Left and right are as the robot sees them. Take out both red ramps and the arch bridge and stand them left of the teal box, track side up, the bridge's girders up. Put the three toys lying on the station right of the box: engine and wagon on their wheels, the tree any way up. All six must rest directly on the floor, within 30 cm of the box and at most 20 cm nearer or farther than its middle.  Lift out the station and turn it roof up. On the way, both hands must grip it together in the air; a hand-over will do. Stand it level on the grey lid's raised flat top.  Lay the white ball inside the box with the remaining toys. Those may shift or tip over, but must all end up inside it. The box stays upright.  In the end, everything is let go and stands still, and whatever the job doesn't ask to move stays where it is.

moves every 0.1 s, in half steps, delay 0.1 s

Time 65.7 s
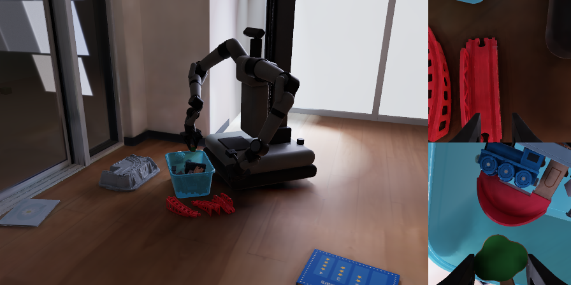C520 R469684730512599498411510455033e479588800 L519691645470581550589505545020e575576634

R387504572469530491490 L450456567480560510500
R387520583469534487490 L441454577477566511507
R393528579465534485490 L438460580474566512507
R423566560463534485490 L437472592478568513506
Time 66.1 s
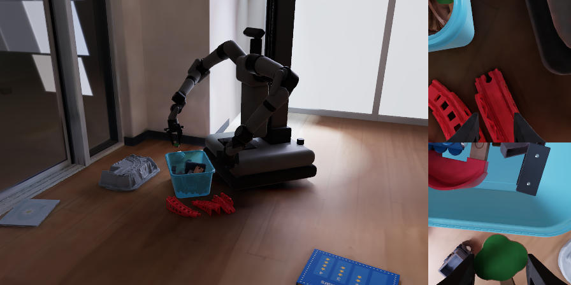C520 R445683741515595471404507472033e484588812 L510683658486588545599514503024e573572634

R452602545462534482490 L437482594479570512500
R496636518462532480490 L433494593479568512500
R518646498462528480490 L429498598478570513500
R522624485469522487490 L428502602478570513506
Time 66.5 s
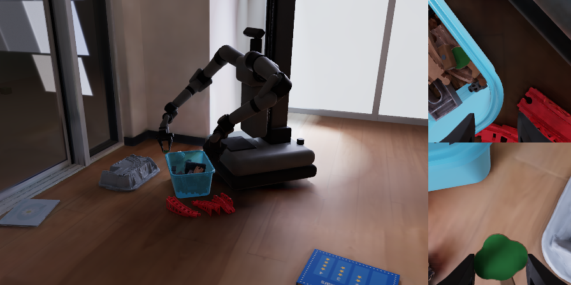C520 R433701750513582444401512493033e487602811 L500680676501595533587515454028e565579634

R520600486476516489490 L427500603481570512506
R515576488487506493490 L427502603481570512506
R507560487 L430506596479570512500
R505542485 L433504597479568512500
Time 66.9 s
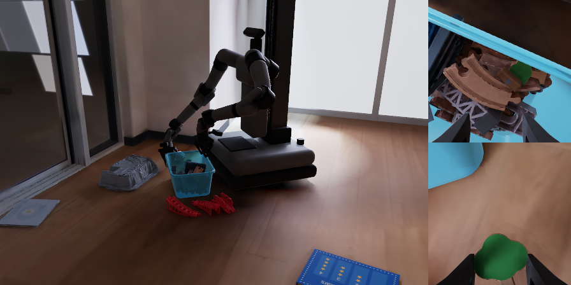C520 R435720750512573433402518501033e490619801 L487680694506599515553510416035e549593639

R505530485 L433502597481566512500e401560564
R507518492498500499520 L445514576486550510500e423550562
R510512497498500499520 L460530558489536507500
R509510499500500500518 L480544527493518502500
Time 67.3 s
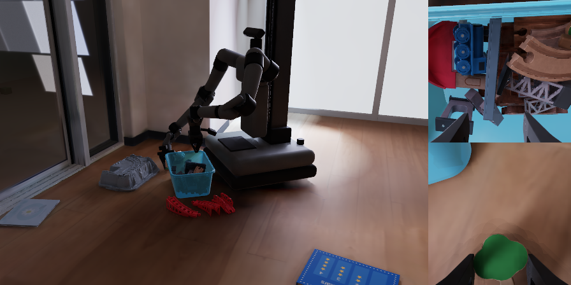C520 R434723748512572432402517501041e490622794 L476682710502600500516500401036e533603649

R507508498 L495548513500506500500
R506490508 L502532507
R503470516 L504518506
R494444530 L499506508
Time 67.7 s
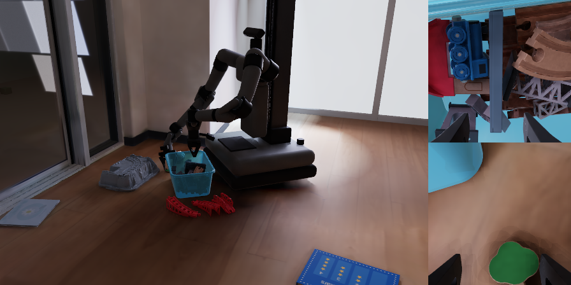C520 R437722747514571431402519499051e490621797 L474688711501600497511497401036e529606653

R484426539 L500504506
R489426566517502506509 L500504506
R506442596532504505509 L500506506
R522464624545504505517 L498506506
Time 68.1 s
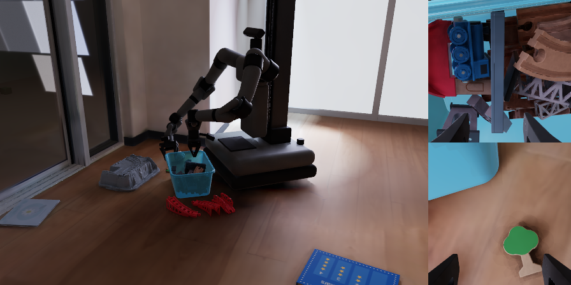C520 R439709754513576436402519501057e491609811 L474688712501600498511497401036e529606654

R523476633550506507513e518418564 L499504504
R524478630550504507519e519428549
R530482625549502507513
R527502603541504504513
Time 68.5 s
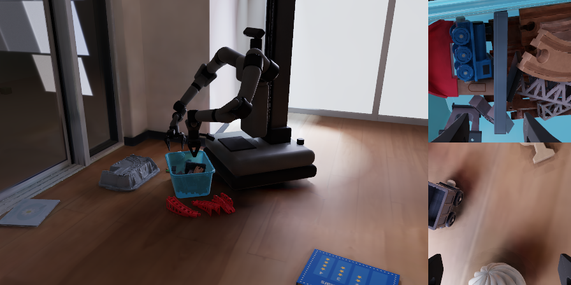C520 R445704778510593464401514510079e493593823 L474689712501600498510498401036e529607654

R515516577532502505507
R506528532515500505500
R504538501
R498528493
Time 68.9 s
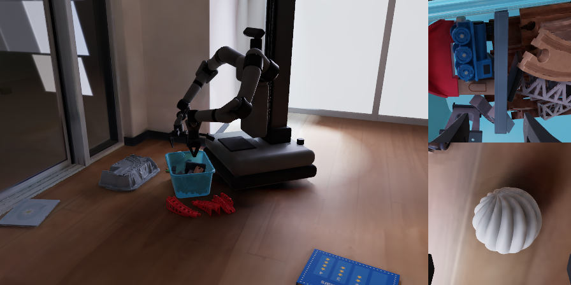C520 R448707791507598482401510513088e495589825 L474689712501600498510498401036e529607654

R504516495
R498504499
R496502501
R496502501
R496502501
R497504501
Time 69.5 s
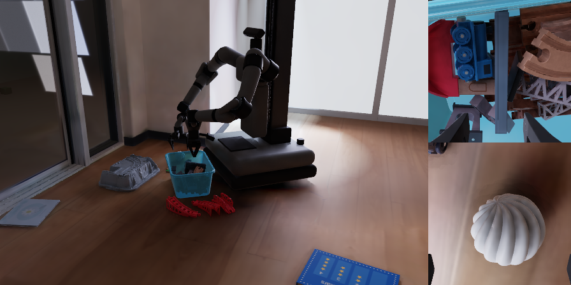C520 R449709790507598482401510513088e494592824 L474689712501600498510498401036e529607654

hold
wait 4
R496526499 L499530496496502492500
R495550496 L498556493495502483500
R506560489 L501562496498500487500
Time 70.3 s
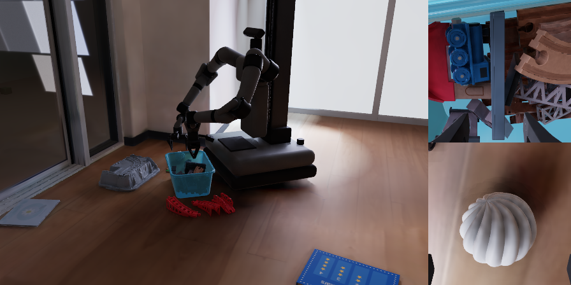C520 R447712791505598482401508513088e494594823 L474692711505600497510496401036e528608656

R515558482 L504554506
R508542484 L505542504
R504530489 L506534502
R503516492501500498460 L501516503500502500465
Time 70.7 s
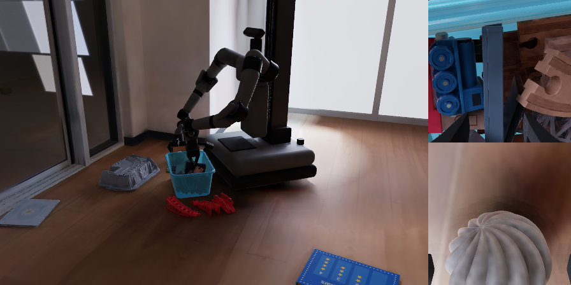C520 R448721789506598482401509513088e494602820 L475702711509600496510495401036e526612660

R505508493501500498460 L499504502500502500465
R501504496500500500460 L499500502500500500480
R503502499501500498460 L498502499500500500491
R503502499501500498460 L498502499500500500491
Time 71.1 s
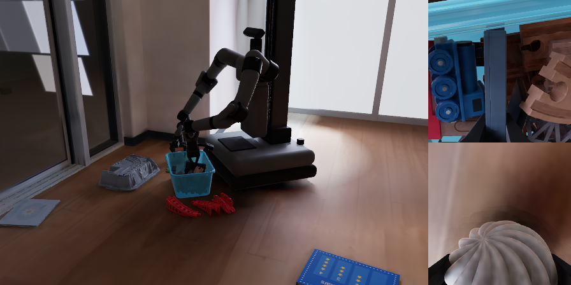C520 R448722788506598482401509513061e494603819 L475703711509600497509496400011e526613661

R503502499500500500460 L498502499500500500491
R503484499 L496482499
R502468501 L494464500
R501450504 L494440500
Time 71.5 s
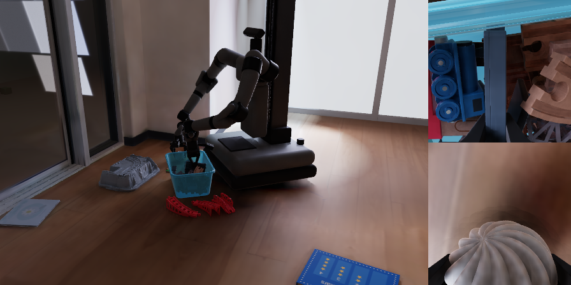C520 R449721788507598482401510513061e494602820 L475702712510599497509496400011e526612661

R488434509 L492424497
R485440507 L494420494
R489458507 L497424490
R499474504 L500438489
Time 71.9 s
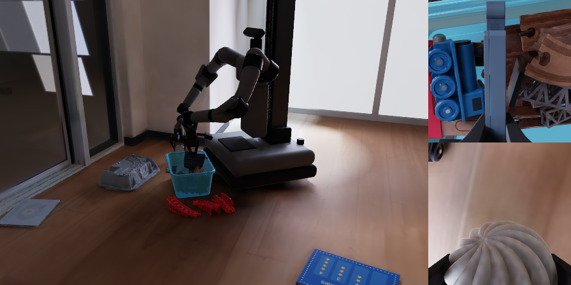C520 R449711788507598482401509513061e494594823 L474687713510599499509498400011e525606656

R501486503 L500438487
R497494501 L501434490e493438478
R497498501 L499438491e491434482
L497444467501500504491
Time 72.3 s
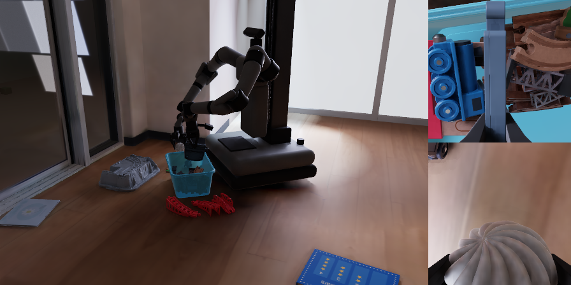C520 R449709789507598482401509513061e494592824 L475675712511599497508497400011e525597652

L502450448505498504491
L507464445
L507480439506498502491
L509490438509502503491
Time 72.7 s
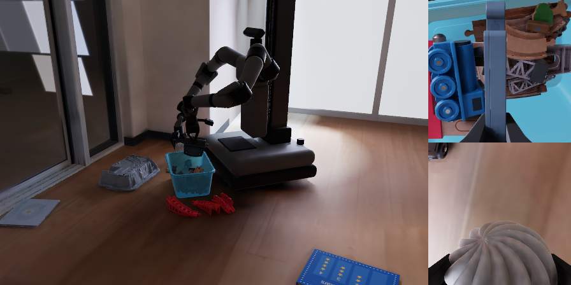C520 R449708789507598482401509513061e494591824 L475667704509600500509499400011e529588647

L510496423508500503491
L513500422508498503491
L514498424508498501491
L518500426508500501491
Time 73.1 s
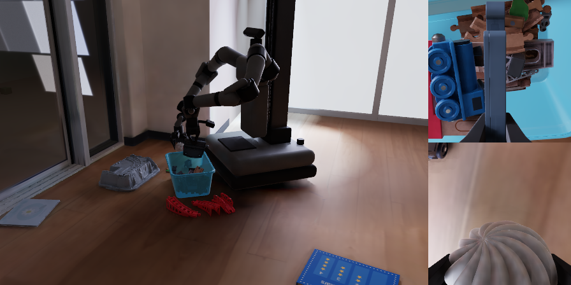C520 R449708789507598482401509513061e494591824 L476664691506600507508507401011e536584642

L515500427508500501491
L515502421508498501491
L517504423508498501491
L516504431506498500491
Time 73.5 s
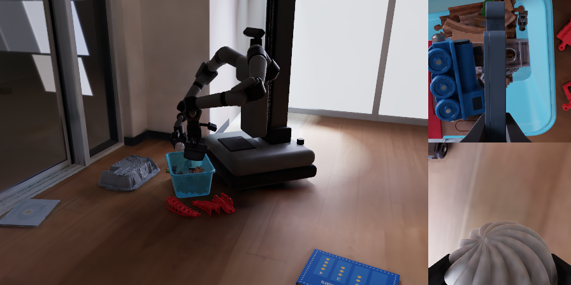C520 R449708789507598482401509513061e494591824 L477663677504599514507514401011e542583638

L516504442505498498491
L512504453504498499491
L510504461504498499491
L511504468
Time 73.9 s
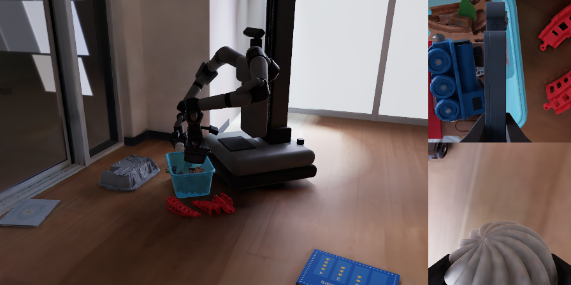C520 R449708789507598482401509513061e494591824 L479663667503598518507518402011e546584637

L509504480
L509504482502500501491
L507502481e505490498
L510504478e503486499
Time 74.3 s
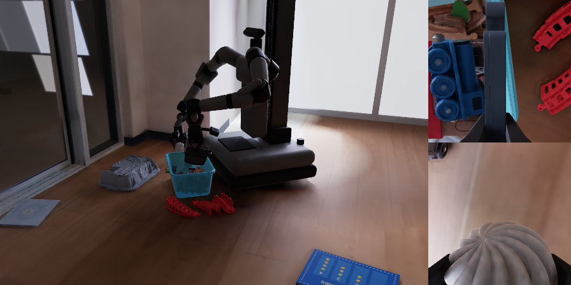C520 R449708789507598482401509513061e494591824 L480663663503598520507520402011e547584636

L505500480503500499491
L496492475
L502498477
L506502489
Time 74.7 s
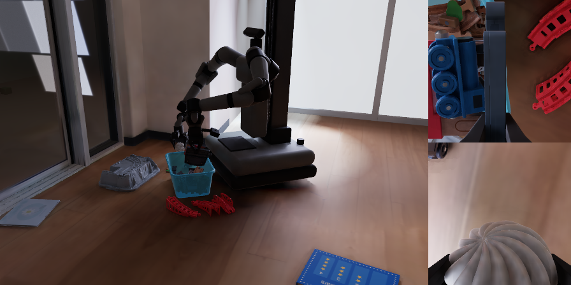C520 R449708789507598482401509513061e494591824 L480663660503598522507521403011e548583636

L505504491
L504502495
L504502495
L504502495
L504502495
L504502495
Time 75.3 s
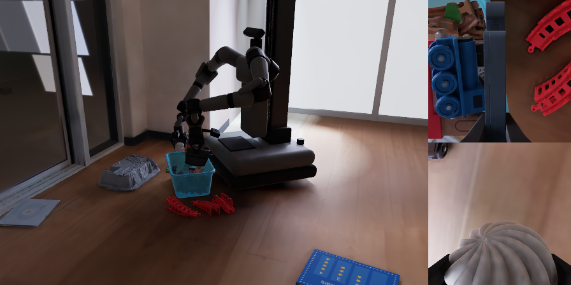C520 R449708789507598482401509513061e494591824 L480663659503598521507521403011e548583636

hold
hold
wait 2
R507474481500496500490
R513446462502494501490
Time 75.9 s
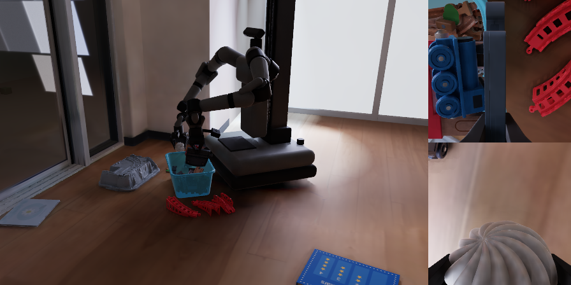C520 R449708788507598483401509513061e494590825 L481663659504598521508521403011e548583636

R514414437501492503490
R512400430505490504490
R520408414505488504490
R526422401503488503490
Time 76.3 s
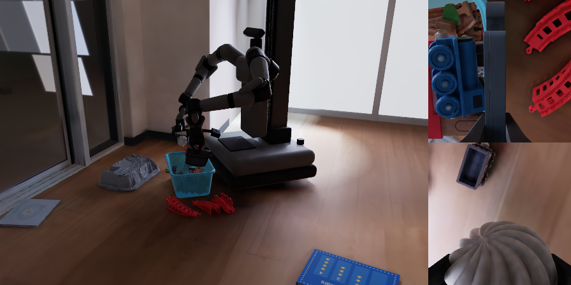C520 R454691776508599486401509507061e494582825 L481663659504598521508521403011e548583636

R537454384503486503490
R542476369501486503490
R545494361499486502490
R547498362502486501490
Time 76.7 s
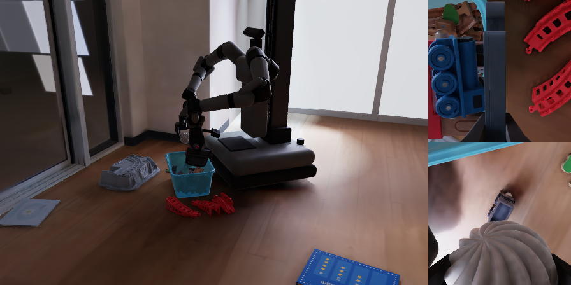C520 R461682755506599491400506500061e489584818 L481663659504598521508521403011e548583636

R547510362502486501490
R547520360499484502490e470584400
R531564413501488503490
R524602457501490498490
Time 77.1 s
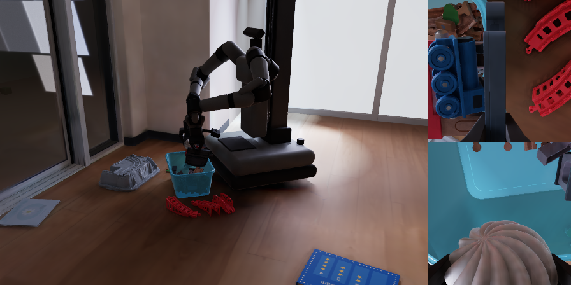C520 R468683729505600493401504490061e482597803 L481663659504598521508521403011e548583636

R515618495
R512606491
R514596486
R515592486
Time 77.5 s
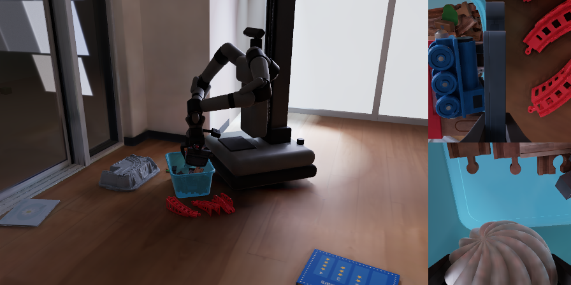C520 R470704727505600495401504488061e484608795 L481663658504598521508521403011e548583636

R510574489
R510558489
R504538489
R503528491
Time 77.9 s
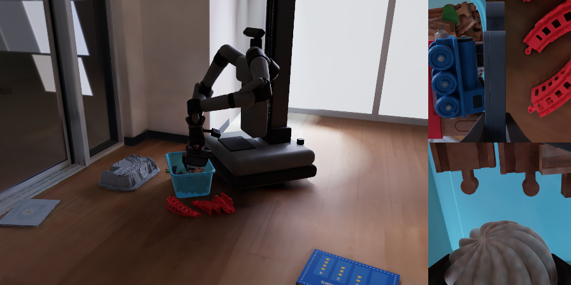C520 R471718727506600495401505487061e487615790 L481663658504598521508521403011e548583636

R501516490498500499514
R503510491498500499511
R503504491497500501510
R505506493
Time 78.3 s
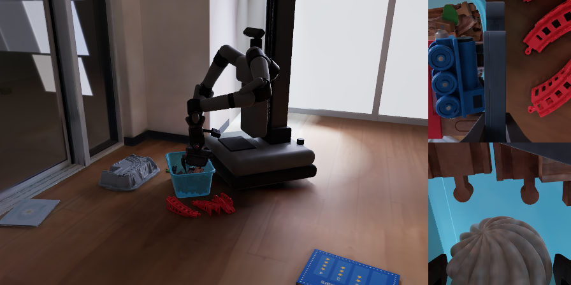C520 R471720727505600495401505487070e487616789 L481663658504598521508521403011e548583636

R504506495
R506506496
R504504495
R503504497
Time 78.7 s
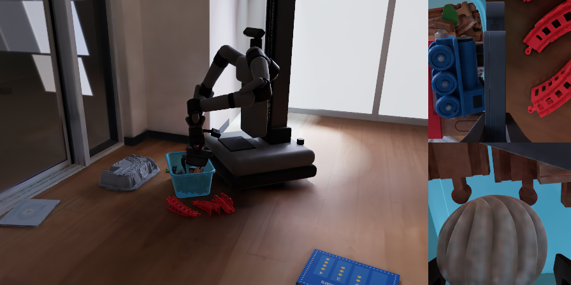C520 R471720727505600495401504487070e487617789 L481663658504598521508521403011e548583636

R503504497
R503504497
R501502498
hold
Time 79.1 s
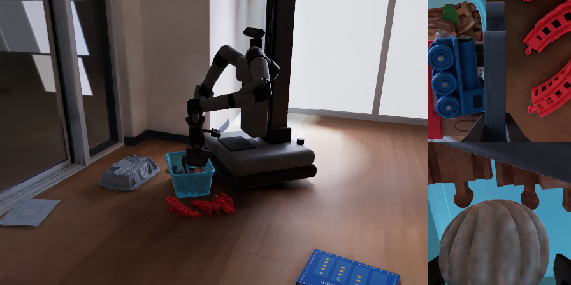C520 R471720726505600494401504487070e488617789 L481663658504598521508521403011e548583636

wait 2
R497474501
R497448501
R494426506
R486420514
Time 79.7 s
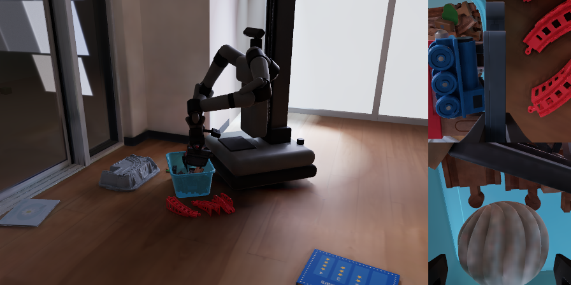C520 R473714724506600493401505487070e487614791 L481663658504598521508521403011e548583636

R488400515
R491380514 Le497488501
R487382508501490503500 Le497484501
R487398508501482503500 L497500497
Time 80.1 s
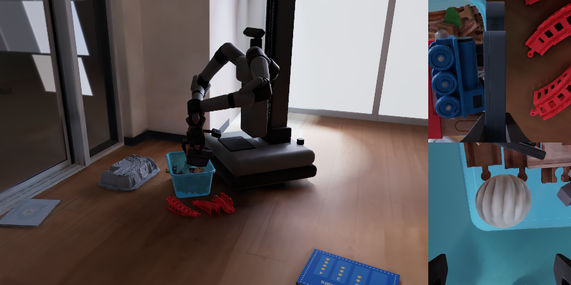C520 R472692725506600493401505485070e482603797 L483664659505597522508522403011e548583636

R491430507502456505500 L489494494
R494450500501434509500 L496500499
R489454496500424513505 L502506501
R479450493500426513505 L502504501
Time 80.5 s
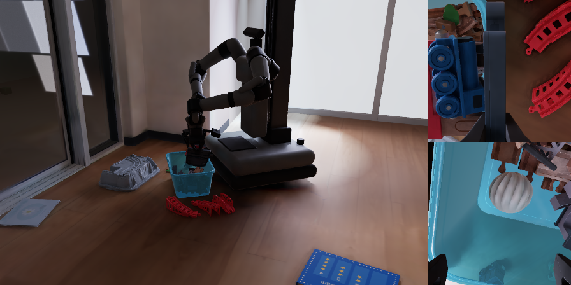C520 R474680724507600494413503451071e478585797 L481663659504598522508521403011e548581636

R484448492500426513505
R488448492500426513500
R489456496500426511500 Le497486501
R488464498500426511500 Le497484503
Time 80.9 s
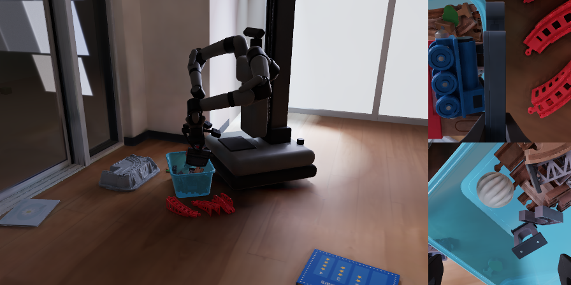C520 R474670721504600494452497412076e478569796 L482663659504598522508521403011e548581636

R487470502500428511500 L489498526504502501491
R489470500500428511500 L477496553508506501491
R490468499500428511506 L475498589514510496491
R491468495499426510506 L473498605515512495491
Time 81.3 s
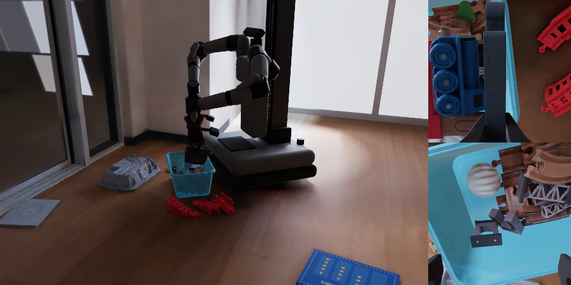C520 R474663720502600494505494400077e480560795 L479662665504597526507525404011e544580637

R496466488499424510505 L470496614517514495491
R494464487499426510500 L466494613517514495491
R493460483497426509500e498486482 L473498601513514494491
R493460485497426509500e498490482 L478500590510514495491
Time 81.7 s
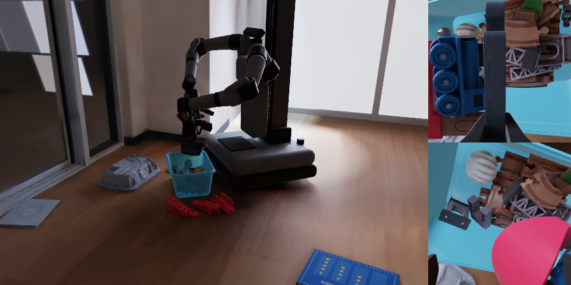C520 R475657718500600493558495418082e480555792 L472661687509593537500537407011e534584643

R496464486497426508505 L487500566508510496491
R498466487499426508505 L493500544505506498491e471492522
R497464484497428509500 L500504519e483486513
R501468485497428508500 L500504506
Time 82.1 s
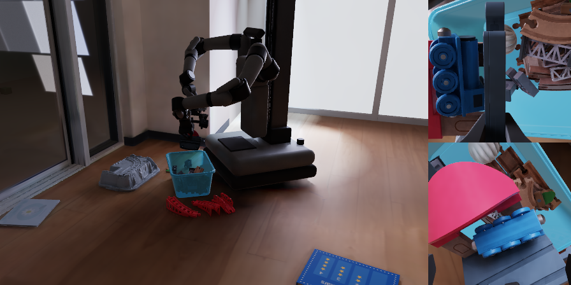C520 R474650716499600491592497460086e479554788 L470660699514590541496542409011e527585647

R507486487498442506500
R507504487499456504500 L503506499
R509530493500478500500 L503506499
R505544493501494498500 L503506499
